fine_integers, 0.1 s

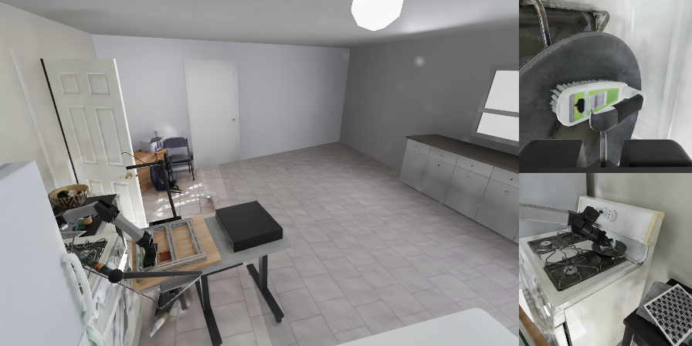R 609 -84 102, 75 -7 -66, 66 -6 75, 5. Camera -344 1457 1047, -23 -90 -38, -97 25 0
60869,-8399,10216,17848,16284,7330,478

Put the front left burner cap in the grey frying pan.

60870,-8399,10218,17847,16284,7330,0
